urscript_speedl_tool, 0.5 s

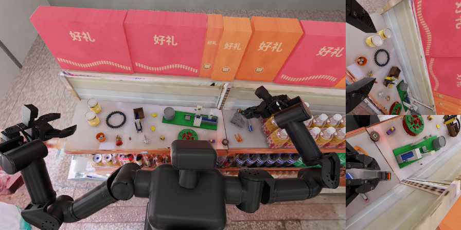R 417 953 600, -44 84 32, 56 -2 83, 18. L -470 812 471, 44 58 68, 83 1 -55, 103. Camera 1088, 1 85 53, 100 -1 0

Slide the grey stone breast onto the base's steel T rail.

speedl(in_tool([0.003, 0.002, -0.002, 0.01, -0.03, 0.01]), a=5) # right
rq_move(214) # right
speedl(in_tool([0.000, 0.000, 0.000, 0.00, 0.00, 0.00]), a=5) # left
rq_move(0) # left
